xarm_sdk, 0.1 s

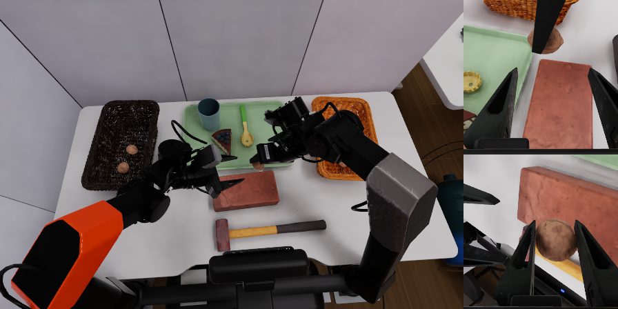R 305 -57 158, 12 58 -80, 21 -81 -55, 32. L 284 5 168, 22 -93 -30, -97 -23 0, 59. Camera 50 29 766, 42 -3 -91, -7 -100 0
right.set_servo_cartesian([304.8, -57.5, 158.4, -145.5, -12.4, 6.1])
right.set_gripper_position(291)
left.set_servo_cartesian([284.1, 4.8, 167.9, -179.9, -72.4, -76.9])
left.set_gripper_position(546)

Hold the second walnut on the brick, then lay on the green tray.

right.set_servo_cartesian([300.3, -48.3, 158.7, -145.0, -11.8, 5.7])
right.set_gripper_position(0)
left.set_servo_cartesian([284.1, 4.8, 167.9, -179.8, -72.3, -76.9])
left.set_gripper_position(549)
